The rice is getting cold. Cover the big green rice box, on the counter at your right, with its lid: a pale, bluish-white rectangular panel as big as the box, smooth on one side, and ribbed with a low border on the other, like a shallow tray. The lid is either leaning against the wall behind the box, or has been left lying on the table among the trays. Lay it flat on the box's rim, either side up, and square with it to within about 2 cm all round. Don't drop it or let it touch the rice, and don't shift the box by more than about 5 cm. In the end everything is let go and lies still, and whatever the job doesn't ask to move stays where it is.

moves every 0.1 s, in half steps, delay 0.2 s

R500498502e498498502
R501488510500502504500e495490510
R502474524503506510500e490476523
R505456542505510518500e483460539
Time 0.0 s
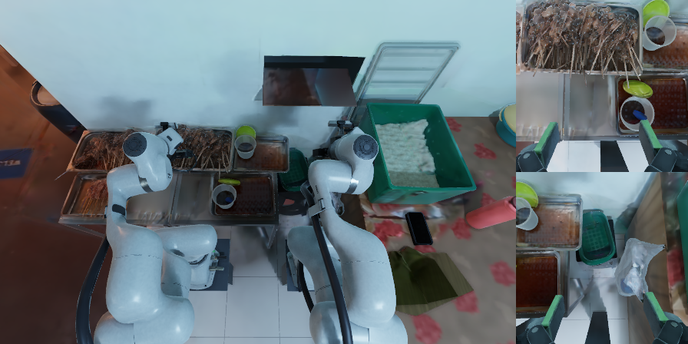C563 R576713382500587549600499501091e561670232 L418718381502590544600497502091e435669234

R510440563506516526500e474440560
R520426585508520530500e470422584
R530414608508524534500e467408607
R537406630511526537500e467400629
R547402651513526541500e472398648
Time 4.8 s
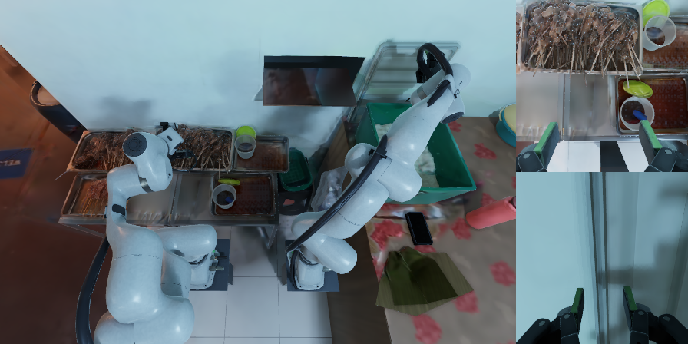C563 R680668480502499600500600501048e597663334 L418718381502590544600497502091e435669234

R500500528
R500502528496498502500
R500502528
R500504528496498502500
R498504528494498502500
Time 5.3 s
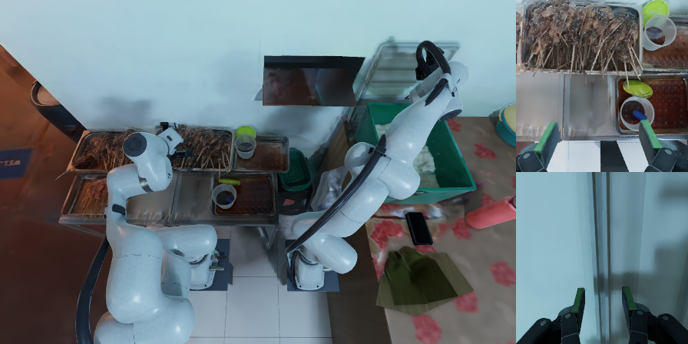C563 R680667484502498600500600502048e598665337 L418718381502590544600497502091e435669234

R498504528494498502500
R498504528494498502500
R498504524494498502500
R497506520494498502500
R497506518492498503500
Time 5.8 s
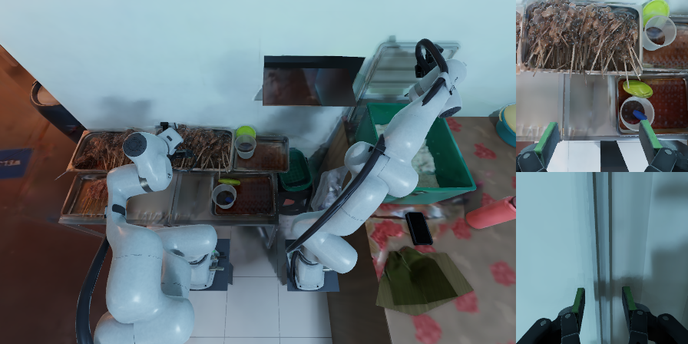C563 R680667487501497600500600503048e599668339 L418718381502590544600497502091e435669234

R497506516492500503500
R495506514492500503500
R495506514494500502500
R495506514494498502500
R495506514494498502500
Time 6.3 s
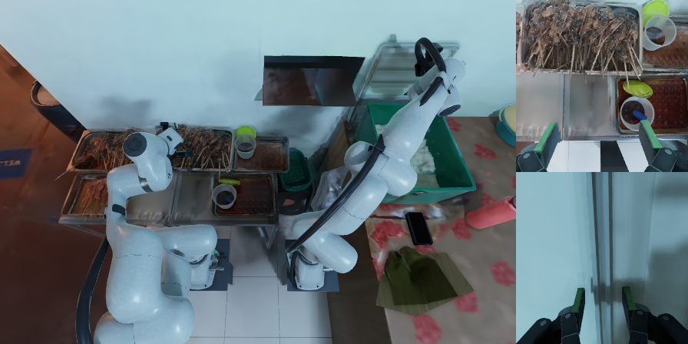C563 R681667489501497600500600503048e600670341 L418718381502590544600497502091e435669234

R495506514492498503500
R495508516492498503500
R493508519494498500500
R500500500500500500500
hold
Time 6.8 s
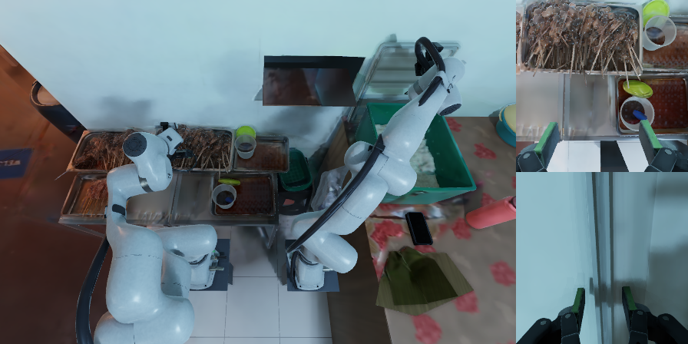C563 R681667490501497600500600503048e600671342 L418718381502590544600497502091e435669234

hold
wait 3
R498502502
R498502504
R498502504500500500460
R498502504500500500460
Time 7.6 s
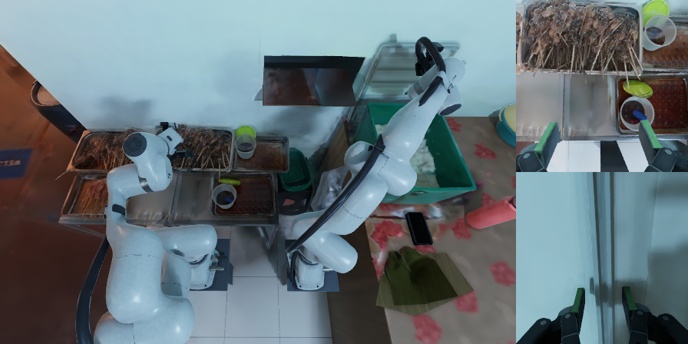C563 R681667490501497600499600503048e600671342 L418718381502590544600497502091e435669234

R496502500500500500460
R494500500500498500467
R494498502500498500476
R492502503498498500479
R492502503498498500479
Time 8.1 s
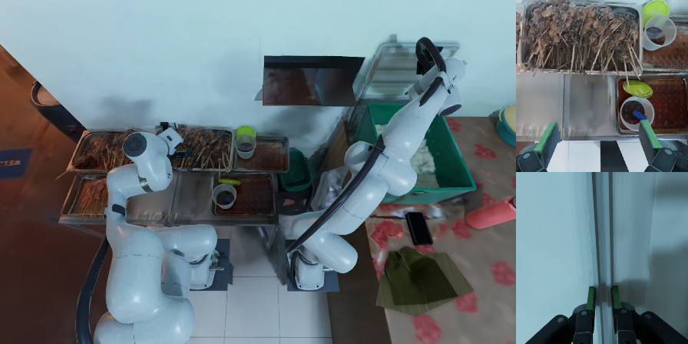C563 R682667489502497600499600503022e600671341 L418718381502590544600497502091e435669234

R492502503498498500479
R492502503
R492502503
R492502503
R492502503
R492502503
R492502503
R492502503
R492502503
R494502502
R494502502
R494502502
R494502502
R495500488500500500490
R498500472
R497502450502500500490
R497502428
R499504402506498500490
R498506384506498500490
R499506400
R497508396
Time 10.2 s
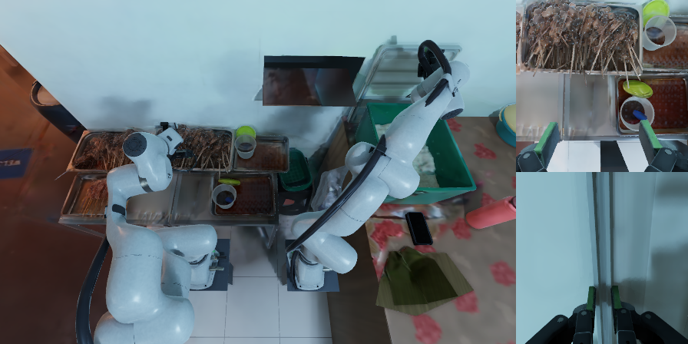C563 R682667483501496600500600504022e599666337 L418718381502590544600497502091e435669234

R497508394506502500490
R497510394506502500490
R495510394506502500490
R496508418504502500525
R496506442504502500525
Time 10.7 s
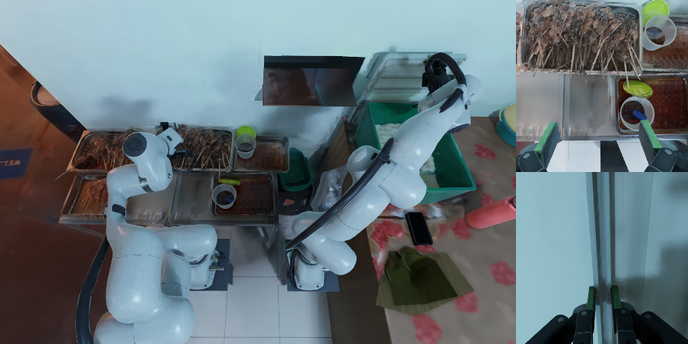C563 R682667469499494600499600506021e595658327 L418718381502590544600497502091e435669234

R495504462504502500524
R496500474504502500515
R499494480506502498506
R503492482506502498500
R503490484506502498500
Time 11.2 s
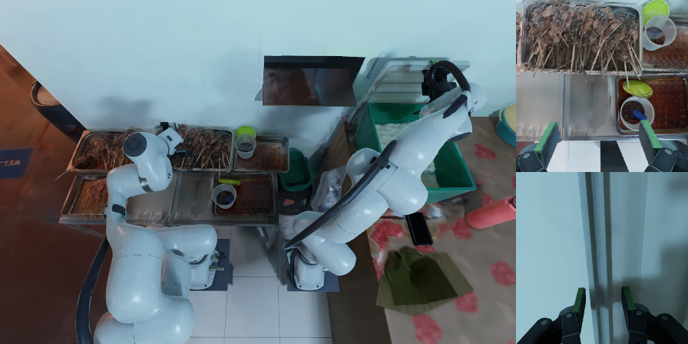C563 R681669462499494600499600506046e593655323 L418718381502590544600497502091e435669234

R503492488
R502496494
hold
hold
R498500504
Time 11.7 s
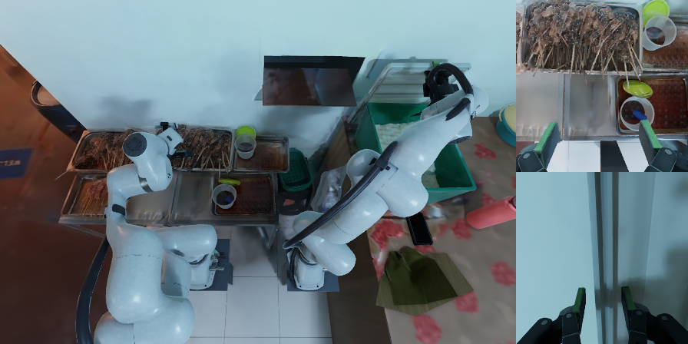C563 R681668460500492600500600508046e592654321 L418718381502590544600497502091e435669234

R500498498484506499508
R501496492470510494508
R501496486453514493513
R499490486447518492508
R501486488447520492513
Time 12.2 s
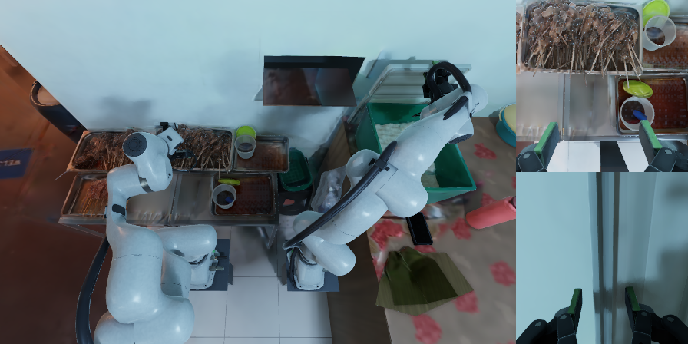C563 R681669459501498600503600502055e591653320 L418718381502590544600497502091e435669234

R505488492447522492508
R512494493447524492510
R516498495449524491505
R518500493451524489500
R519500491451526489500
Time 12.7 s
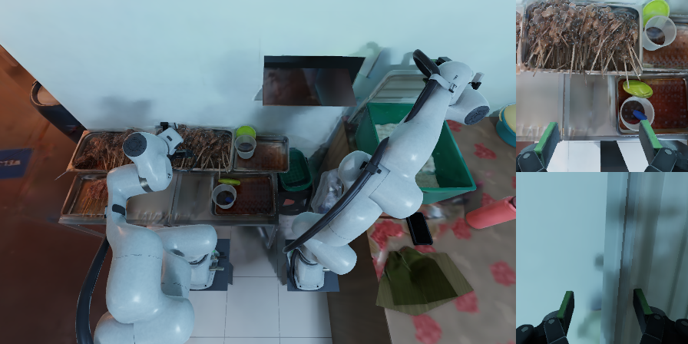C563 R678669456510532594508594467073e584650318 L418718381502590544600497502091e435669234

R521500489453526489500
R519500489453526487500
R517500487453524487500
R517502485453522487500
R519500487455522489500
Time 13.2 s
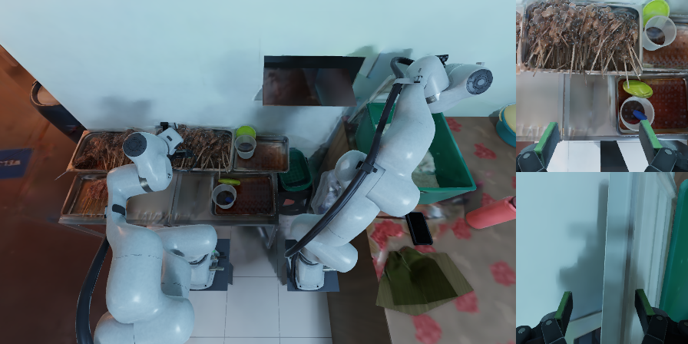C563 R678672452523560576509577437075e582650319 L418718381502590544600497502091e435669234

R522498492459522489500
R526496498467520488500
R526498504465520486500
R526498504463520485500
R527494510469518486500
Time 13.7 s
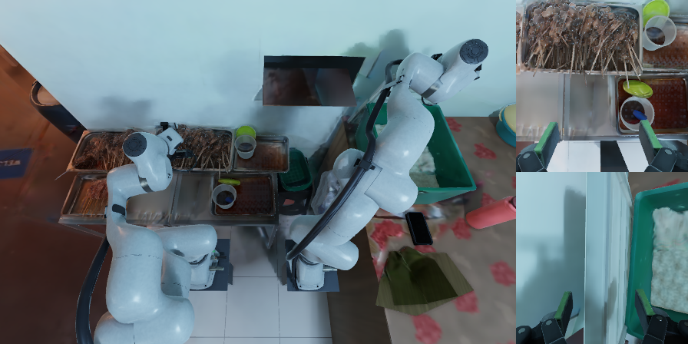C563 R677675447531578555507555417075e582651322 L418718381502590544600497502091e435669234

R527490518467520484500
R527488520463522483500
R528486524471520482500
R526482530485516483500
R526482528495512486500
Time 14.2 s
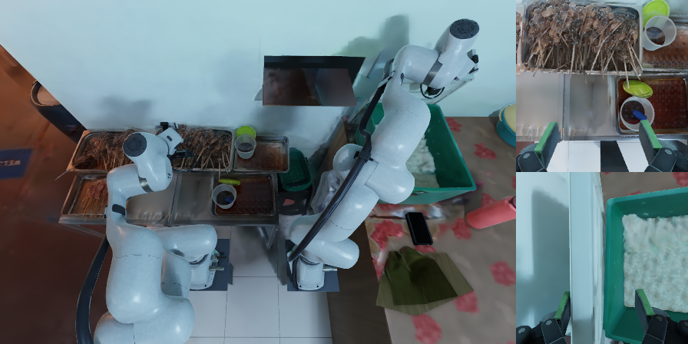C563 R677678444536587532503533406075e585655329 L418718381502590544600497502091e435669234

R525480520499510488500
R521476515499510488500
R517478515499510488500
R511478515501508490500
R507482516501504492500
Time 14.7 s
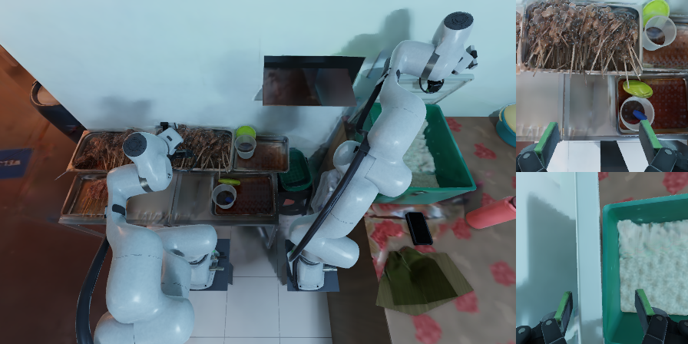C563 R679678446540588526501528404075e587659336 L418718381502590544600497502091e435669234

R503484508
R502490502
R502494496
R500498496
R500502496
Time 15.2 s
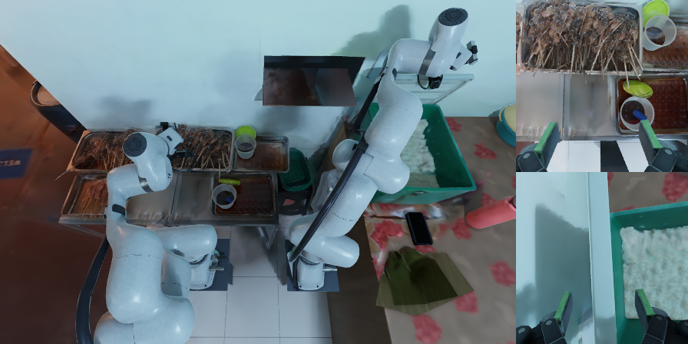C563 R680676448544586525499529404075e588661338 L418718381502590544600497502091e435669234

R498502498
R498502498
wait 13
R498500500502500502466
R498500502500500500466
R498500502500500500460
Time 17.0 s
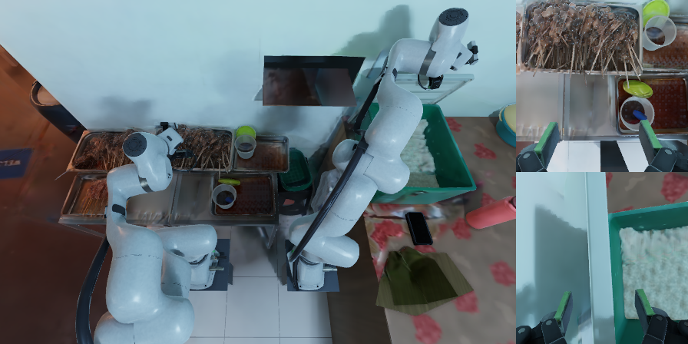C563 R681676448544586525499528404073e588661338 L418718381502590544600497502091e435669234

R498502502500500500460
R500502502500500500460
R500500502500500500460
R500500502502500500468
R500500502502500500478
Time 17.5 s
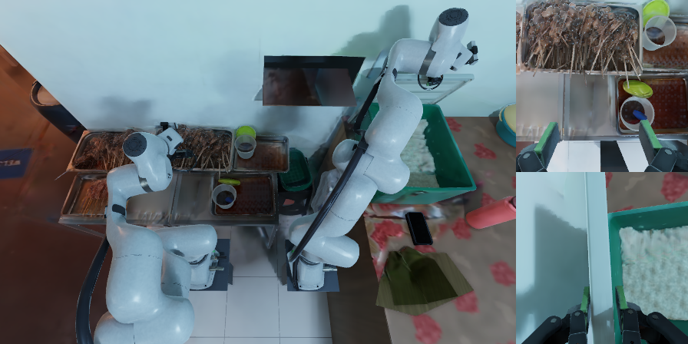C563 R680676448544586525499528404028e588661338 L418718381502590544600497502091e435669234

R500500502502500500477
R500500502502500500477
hold
hold
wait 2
R501470486512500501490
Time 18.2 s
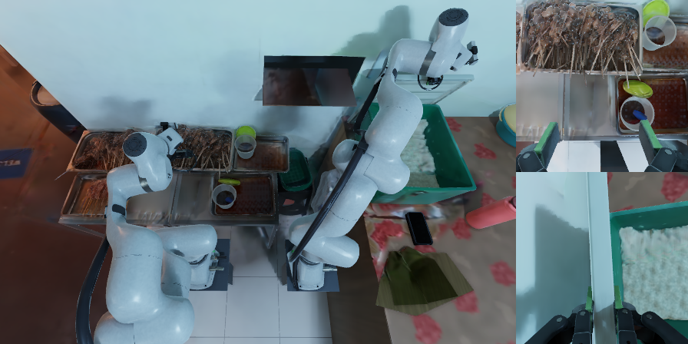C563 R680676448544586525499529404023e587661338 L418718381502590544600497502091e435669234

R500442470522502500490
R500414440534502500490
R496386412544500499490
R490374388546500501490
R489372372546500501490
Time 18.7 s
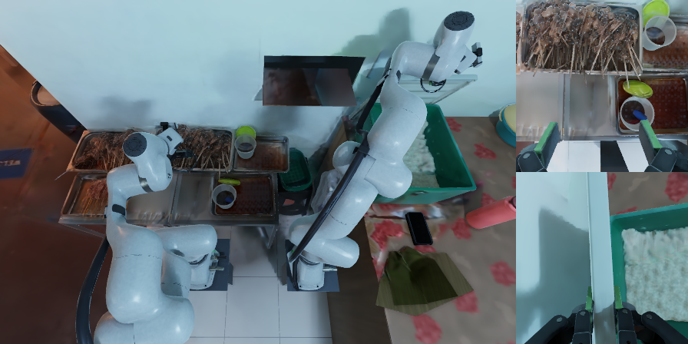C563 R682672444544584532499536407024e585656331 L418718381502590544600497502091e435669234

R487372373542498501490
R488372383538496499490
R491366398534496498490
R496356412530496498490
R503352422526498496490
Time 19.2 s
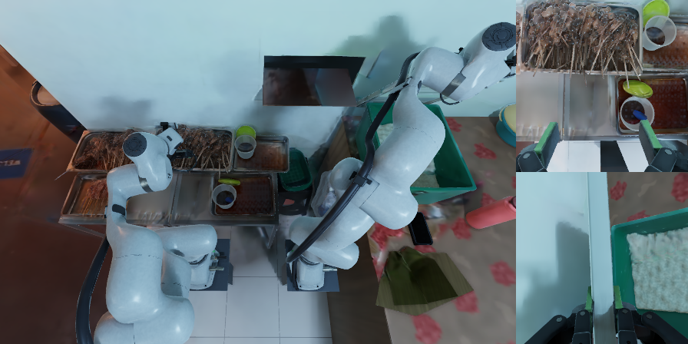C563 R681652423543575550497556417024e576645309 L418718381502590544600497502091e435669234

R505350423522498498490
R507376423516498499490
R507398431514498499490
R508418441512498497490
R507436461510498497490
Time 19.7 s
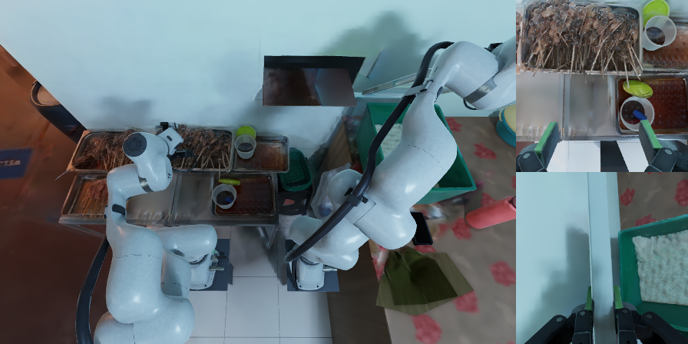C563 R680632406543569558498565424024e571643298 L418718381502590544600497502091e435669234

R506448468508498499490
R506456472508498499490
R506460472508498499490
R506460474508498497490
R504462476510498497490
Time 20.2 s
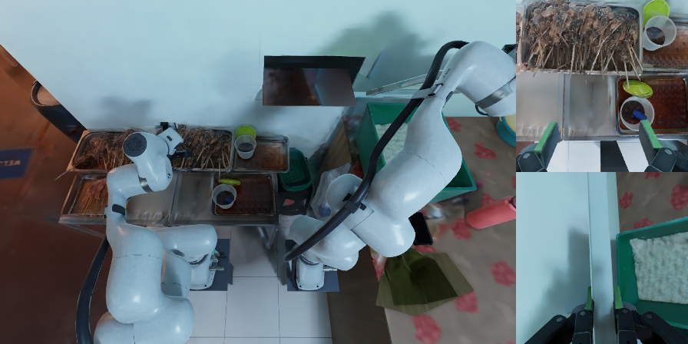C563 R680628398544568559498566425024e569643294 L418718381502590544600497502091e435669234

R502462476510496499490
R502460478510496499490
R504460478510498497490
R505460482508498497490
R503460488508498497490
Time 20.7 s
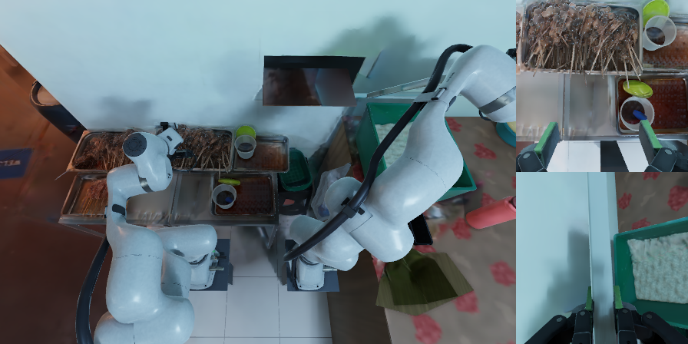C563 R680628393543568559498567425024e568643292 L418718381502590544600497502091e435669234

R504460494508498497490
R506462496508498497490
R506462498508498497490
R506462498508498497490
R506462498508500497490
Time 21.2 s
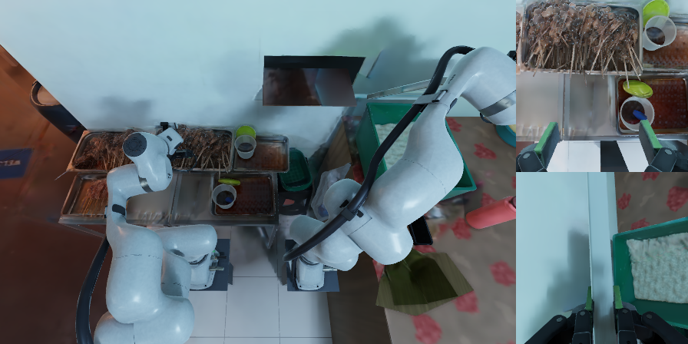C563 R680627392543568560498567426024e567643291 L418718381502590544600497502091e435669234

R506468500
R506480504
R504492506
R507500508
R507504508
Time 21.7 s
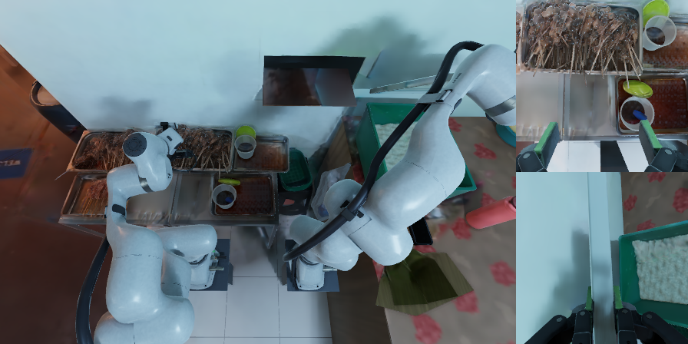C563 R680622391544565562499570428024e568643291 L418718381502590544600497502091e435669234

R506504506
R504502502
R500500500
hold
R496498498
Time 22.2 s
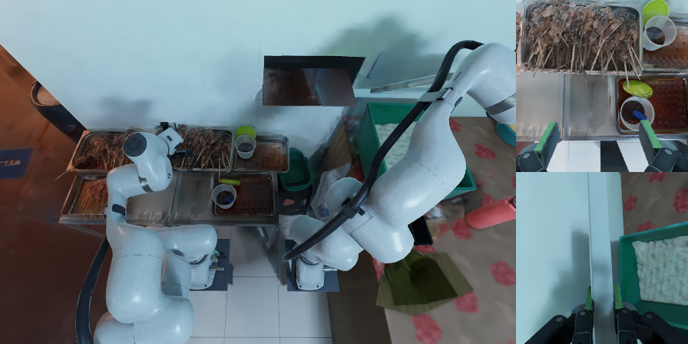C563 R681623392544565562499569428024e568643292 L418718381502590544600497502091e435669234

R496500498
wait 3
R498514472502500500490
R498528444506502498490
R498528446
R495538432508502495490
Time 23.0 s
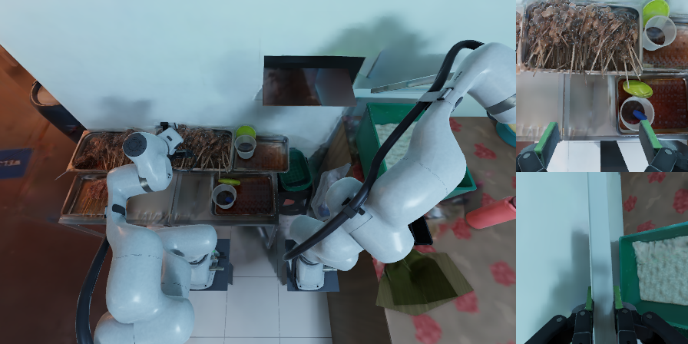C563 R681623391544565562499569428024e568643291 L418718381502590544600497502091e435669234

R493546428510502495490
R490540447510500495490
R488552449512500495490
R489564453514500495490
R489576451516500495490
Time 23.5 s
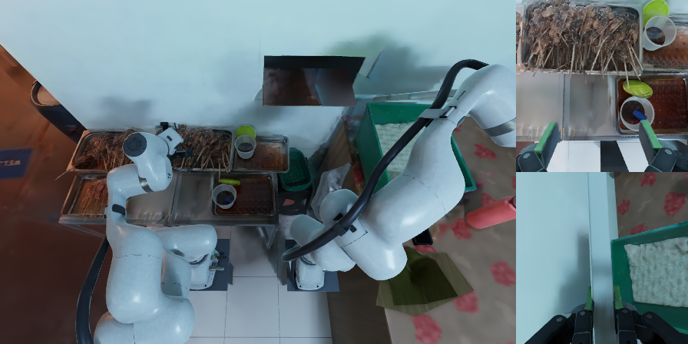C563 R682629379545564563498571430024e562643282 L418718381502590544600497502091e435669234

R488586447516500495490
R486590443518498495490
R482590443520498497490
R479570457518498497490
R477568457520500495490
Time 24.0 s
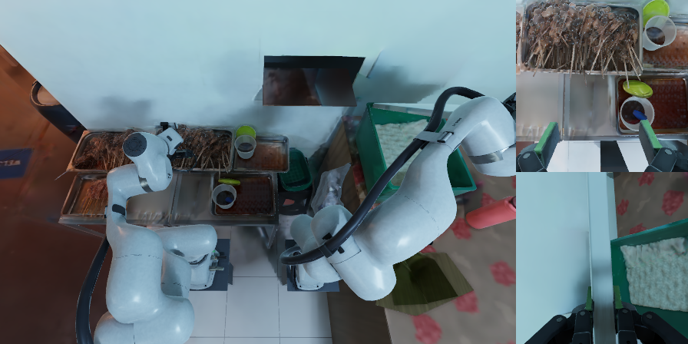C563 R683641369545558567498576435024e556646272 L418718381502590544600497502091e435669234

R477574457522498494490
R479572461522498494490
R479578457522498496490
R475582458524498496490
R475588460526498496490
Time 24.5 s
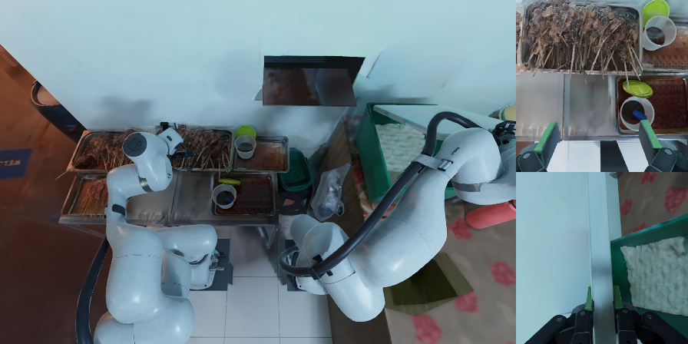C563 R684653360546549573498584445024e550650262 L418718381502590544600497502091e435669234

R473594462528496496490
R471596464528496496490
R470594468528496496490
R468594474526494496490
R466594478526494496490
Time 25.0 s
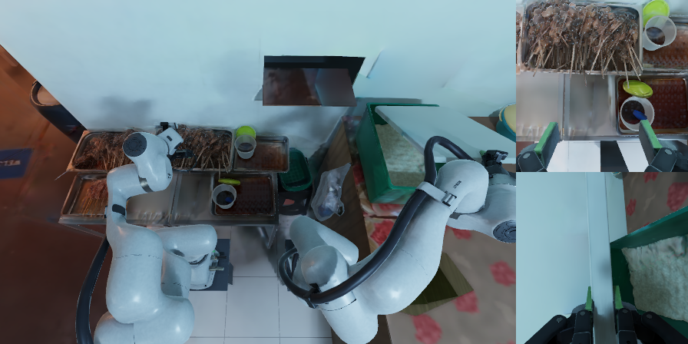C563 R685668349548537580497591459024e549657250 L418718381502590544600497502091e435669234

R467594482526494496490
R467596488528494496490
R465596492528494494490
R464594494528492494490
R464594500528492494490
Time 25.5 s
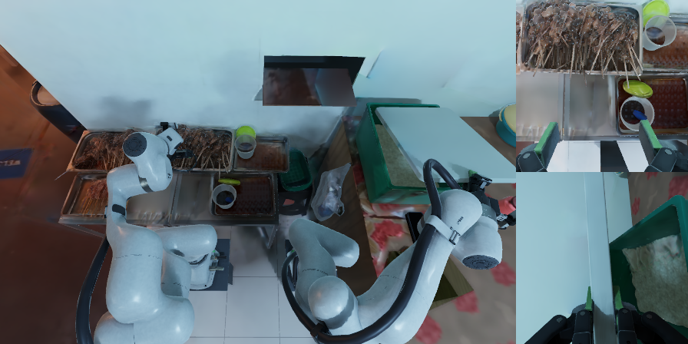C563 R685685341549524584497596474024e553669235 L418718381502590544600497502091e435669234

R462592505528492494490
R463572513524492492490
R461562517522492492490
R461552521520494493490
R461542523516494493490
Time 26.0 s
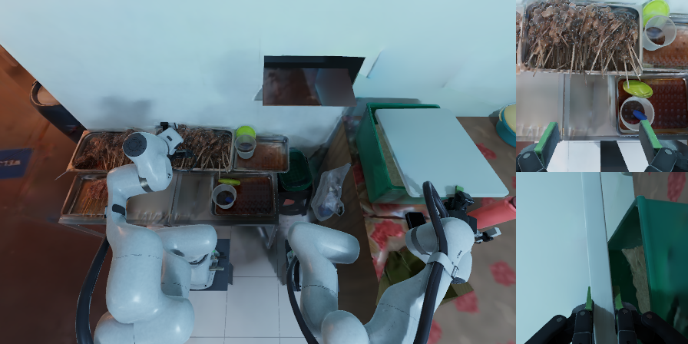C563 R685703336549512587496599489024e560688221 L418718381502590544600497502091e435669234

R464536527514494493490
R466528526510492493490
R466522528507492491490
R466516528505492492490
R466512530503494492490
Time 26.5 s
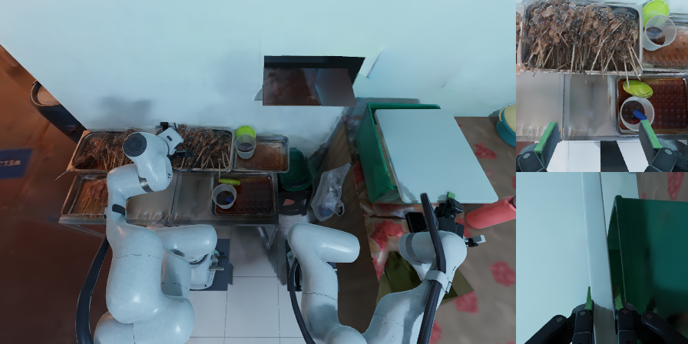C563 R685713335549504587496600498024e563702215 L418718381502590544600497502091e435669234

R466510532502494494490
R466512532502494494490e504518496
R468512532500494494490e504514498
R468510530500492494490
R470504530497492492490
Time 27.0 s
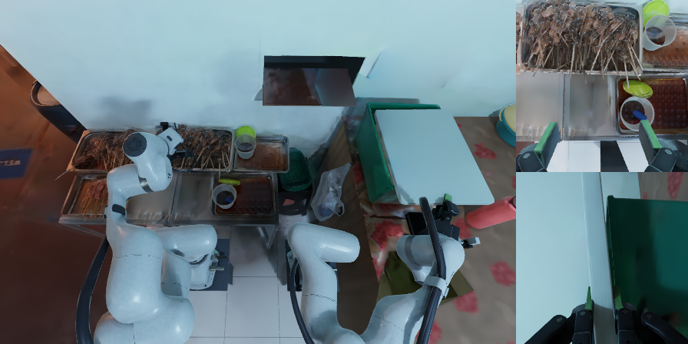C563 R684716334549501587496600501024e564707214 L418718381502590544600497502091e435669234

R470504530497492490490
R470502530495492490490
R470502530495492490490
R470502530495492490490
R470502530495492490490
R470502530495492492490
R474502528498492494490
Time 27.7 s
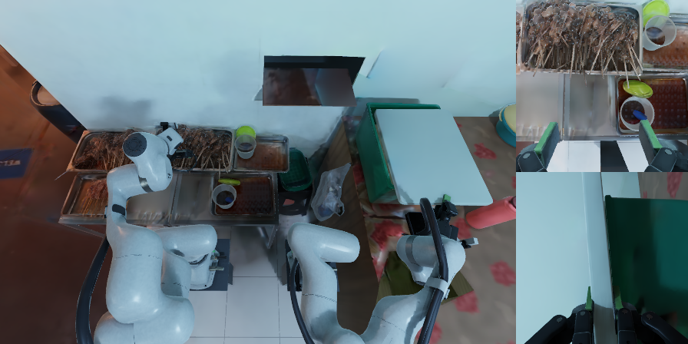C563 R684717335549500587497600502024e564707214 L418718381502590544600497502091e435669234

R479502521498494496490
R485502515
R494498506
R502496498
R506496496
